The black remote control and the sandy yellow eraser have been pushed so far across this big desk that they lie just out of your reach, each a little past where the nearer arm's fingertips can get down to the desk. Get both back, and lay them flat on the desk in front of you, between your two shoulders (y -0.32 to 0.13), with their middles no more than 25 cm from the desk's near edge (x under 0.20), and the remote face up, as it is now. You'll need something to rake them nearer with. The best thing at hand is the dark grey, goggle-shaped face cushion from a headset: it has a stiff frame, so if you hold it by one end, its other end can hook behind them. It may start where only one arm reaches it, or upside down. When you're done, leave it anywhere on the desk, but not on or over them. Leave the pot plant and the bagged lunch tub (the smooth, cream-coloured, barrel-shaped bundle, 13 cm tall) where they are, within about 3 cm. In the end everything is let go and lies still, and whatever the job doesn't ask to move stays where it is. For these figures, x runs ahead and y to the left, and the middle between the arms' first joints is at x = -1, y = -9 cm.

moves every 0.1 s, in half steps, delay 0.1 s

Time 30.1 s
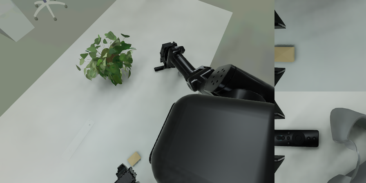C567 R552734408500600500526500403066e576646331 L485707221500600500435500576072e474631149

R499538498
R498518501500498500460
R500506500500498500460
R498500501502500499460
R500500500502500499462
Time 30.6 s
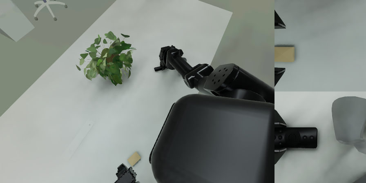C567 R552739408500600500526500403037e573645333 L485707221500600500435500576072e474631149

R500500500500500500464
R500500500500500500464
R500500500500500500464
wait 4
R500480500
R500458500
R496448481503496501490
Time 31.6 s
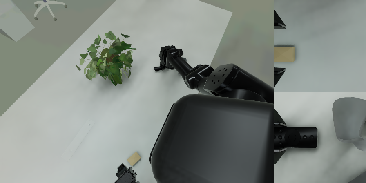C567 R552735407500600499526499404036e575647329 L485707221500600500435500576072e474631149

R491448461503494501490
R484472419500488500490
R480490393500482500490
R477504373499480498490
R476504375500480500490e560514422
